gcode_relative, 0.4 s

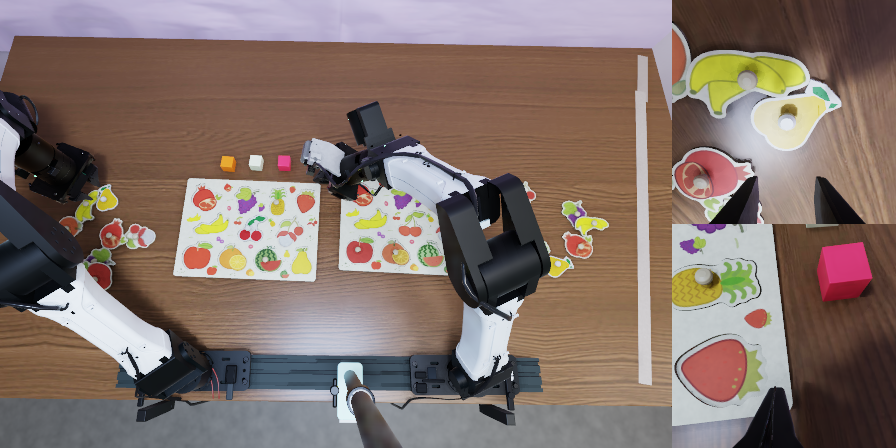R 381 31 44, 9 67 -73, 99 -14 -1, 0. L 340 488 69, -2 -2 -100, 94 -35 -1, 29. Camera 60 0 795, 29 -1 -96, 1 -100 1

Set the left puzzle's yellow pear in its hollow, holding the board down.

T1 G91 G1 X-0.6 Y-0.4 Z-0.4 A-0.2 B0.1 C-0.3 S0.0
T2 G91 G1 X1.7 Y-1.6 Z-4.2 A0.3 B-0.4 C0.2 S28.4
